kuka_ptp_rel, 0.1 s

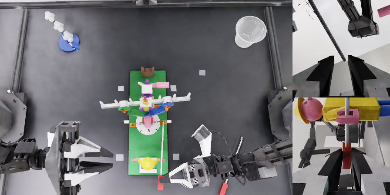R joints 31 30 49 22 -81 86, -171 -44 94, -17 99 2, -1 2 -100, 9. L joints -34 -14 53 -48 -47 -118, -129 78 270, -3 -100 -5, 90 -5 44, 18. Camera -156 -7 800, 29 1 -96, -1 -100 -1

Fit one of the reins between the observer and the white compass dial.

R: PTP_REL {A1 0.00, A2 -0.05, A3 0.02, A4 0.00, A5 0.02, A6 -0.01}
R: GRIP(0.0)
L: GRIP(18.1)
